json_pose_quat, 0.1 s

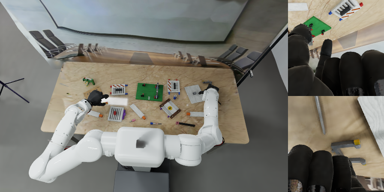R 544 -515 41, 20 30 -93, -65 75 10, 95, tips -39 -88 196, -31 -211 195, -3 -130 114, 11 -124 105, 25 -126 96. L 351 269 239, 7 -44 -89, 97 -18 17, 30, tips -19 136 202, -15 166 189, -25 138 99, -4 131 97, 12 130 94. Camera -166 -34 1308, 47 3 -88, 5 -100 -1
{"right": {"position": [0.544, -0.515, 0.041], "rotation": [0.148, -0.335, 0.924, 0.109], "gripper": 0.095, "thumb": [-0.039, -0.088, 0.196], "index": [-0.031, -0.211, 0.195], "middle": [-0.003, -0.130, 0.114], "ring": [0.011, -0.124, 0.105], "little": [0.025, -0.126, 0.096]}, "left": {"position": [0.351, 0.269, 0.239], "rotation": [0.201, 0.758, 0.610, -0.113], "gripper": 0.030, "thumb": [-0.019, 0.136, 0.202], "index": [-0.015, 0.166, 0.189], "middle": [-0.025, 0.138, 0.099], "ring": [-0.004, 0.131, 0.097], "little": [0.012, 0.130, 0.094]}}

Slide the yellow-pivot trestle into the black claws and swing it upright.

{"right": {"position": [0.545, -0.523, 0.040], "rotation": [0.149, -0.313, 0.931, 0.112], "gripper": 0.097}, "left": {"position": [0.351, 0.270, 0.239], "rotation": [0.201, 0.759, 0.609, -0.114], "gripper": 0.028}}
